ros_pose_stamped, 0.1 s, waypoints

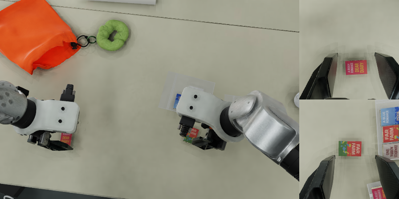R 276 -67 31, 3 40 -91, 99 -14 -3, 47. L 216 163 32, 5 -52 -85, -100 -7 -1, 46. Camera 65 -17 689, 36 8 -93, 22 -98 0
right_pose: {position: {x: 0.2756, y: -0.0675, z: 0.0308}, orientation: {x: -0.742, y: -0.638, z: -0.147, w: 0.146}}
right_gripper: {position: 0.0466}
left_pose: {position: {x: 0.2162, y: 0.1627, z: 0.0325}, orientation: {x: 0.705, y: -0.656, z: 0.202, w: 0.181}}
left_gripper: {position: 0.0458}

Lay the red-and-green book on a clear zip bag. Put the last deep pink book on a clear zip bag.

right_pose: {position: {x: 0.2728, y: -0.0612, z: 0.0267}, orientation: {x: -0.736, y: -0.643, z: -0.150, w: 0.150}}
right_gripper: {position: 0.0469}
left_pose: {position: {x: 0.2147, y: 0.1768, z: 0.0261}, orientation: {x: 0.709, y: -0.652, z: 0.202, w: 0.178}}
left_gripper: {position: 0.0466}
